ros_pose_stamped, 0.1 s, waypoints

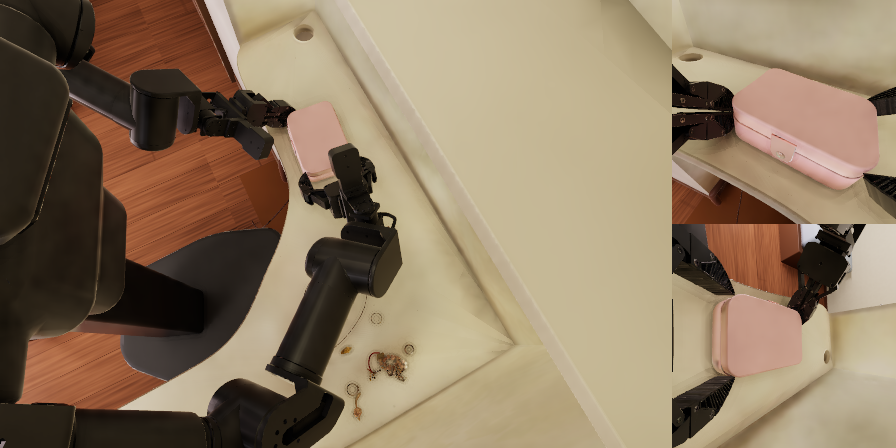R 349 206 30, -21 77 -61, 97 26 -1, 104. L 276 355 15, 66 33 -67, -48 -51 -72, 0. Camera 323 -175 876, 3 28 -96, 99 -11 0
right_pose: {position: {x: 0.3489, y: 0.2063, z: 0.0297}, orientation: {x: -0.547, y: -0.709, z: -0.268, w: 0.355}}
right_gripper: {position: 0.1042}
left_pose: {position: {x: 0.2760, y: 0.3547, z: 0.0151}, orientation: {x: -0.830, y: 0.384, z: -0.253, w: 0.316}}
left_gripper: {position: 0.0000}

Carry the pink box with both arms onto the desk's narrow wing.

right_pose: {position: {x: 0.3534, y: 0.1890, z: 0.0264}, orientation: {x: -0.548, y: -0.714, z: -0.263, w: 0.347}}
right_gripper: {position: 0.1052}
left_pose: {position: {x: 0.2714, y: 0.3619, z: 0.0160}, orientation: {x: -0.830, y: 0.383, z: -0.250, w: 0.321}}
